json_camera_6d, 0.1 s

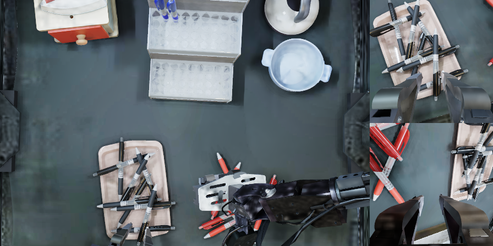R 50 122 768, -45 -2 89, -89 8 -45, 22. L -100 230 775, 12 -44 89, 96 29 1, 27. Camera 852, 1 -2 -100
{"right": {"position": [0.050, 0.122, 0.768], "rotation": [0.061, 0.997, 0.054, -0.890, 0.079, -0.449], "gripper": 0.022}, "left": {"position": [-0.100, 0.230, 0.775], "rotation": [0.263, -0.851, -0.454, 0.957, 0.291, 0.010], "gripper": 0.027}}

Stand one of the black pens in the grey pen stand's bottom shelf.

{"right": {"position": [0.041, 0.129, 0.761], "rotation": [0.216, 0.969, 0.117, -0.862, 0.246, -0.443], "gripper": 0.022}, "left": {"position": [-0.097, 0.235, 0.766], "rotation": [0.260, -0.854, -0.451, 0.955, 0.295, -0.007], "gripper": 0.027}}
